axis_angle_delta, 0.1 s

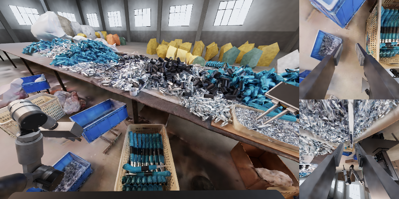R 465 -532 105, -6 56 -83, -99 -13 -1, 23. L 474 394 -54, 28 0 -96, 0 -100 0, 28. Base. Camera 137 0 441, 83 -1 -56, -1 -100 1

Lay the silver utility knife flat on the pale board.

right position: -0.1 -0.1 -0.3; rotation: 0.38 0.05 0.92 0.5; gripper: 2.4
left position: 0.0 0.0 0.0; rotation: -0.39 -0.82 -0.43 0.1; gripper: 2.8
base: 0.0 0.0 0.0
